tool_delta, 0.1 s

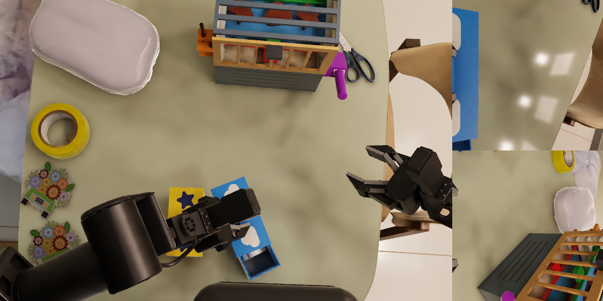R 252 967 192, -65 57 50, 61 1 79, 56. L 20 993 100, 53 82 22, 36 2 -93, 34. Camera 1168, 0 97 22, 100 0 0

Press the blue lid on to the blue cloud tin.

R500500500500500500501 L492528514501500495466
